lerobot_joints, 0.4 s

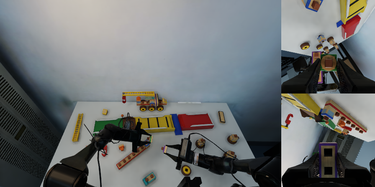R joints 27 84 -10 -42 -59 -12, 193 -44 143, 40 88 -25, -87 28 -41, 31. L joints -16 79 -42 -73 51 -34, 238 55 177, 16 -81 -57, 86 -18 49, 30. Camera -112 80 872, 70 2 -72, 1 -100 -1
{"right_j1.pos": 27.3, "right_j2.pos": 83.5, "right_j3.pos": -9.9, "right_j4.pos": -42.2, "right_j5.pos": -59.4, "right_j6.pos": -11.7, "right_grip.pos": 31, "left_j1.pos": -15.9, "left_j2.pos": 79.2, "left_j3.pos": -41.6, "left_j4.pos": -73.2, "left_j5.pos": 50.8, "left_j6.pos": -34.4, "left_grip.pos": 30}

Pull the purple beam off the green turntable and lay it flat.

{"right_j1.pos": 27.4, "right_j2.pos": 83.5, "right_j3.pos": -10.5, "right_j4.pos": -42.7, "right_j5.pos": -60.0, "right_j6.pos": -11.4, "right_grip.pos": 0, "left_j1.pos": -15.9, "left_j2.pos": 79.9, "left_j3.pos": -41.1, "left_j4.pos": -73.0, "left_j5.pos": 50.8, "left_j6.pos": -33.8, "left_grip.pos": 0}
